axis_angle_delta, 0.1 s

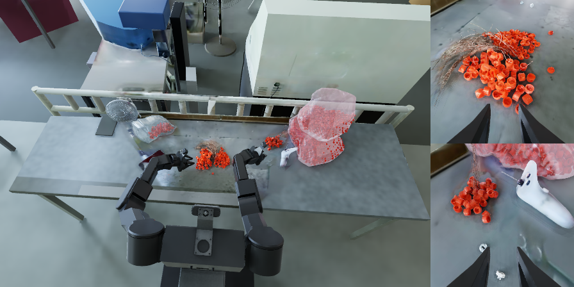R 612 -292 62, 49 -69 -54, -82 -58 0, 29. L 537 134 56, 36 -78 -51, -90 -43 2, 31. Camera -156 -38 1316, 55 3 -84, 7 -100 1

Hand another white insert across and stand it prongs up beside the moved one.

right position: -0.1 1.5 -1.1; rotation: 0.18 0.11 -0.98 7.8; gripper: 3.0
left position: -0.1 0.3 -0.1; rotation: 0.55 0.34 0.77 0.3; gripper: 3.2
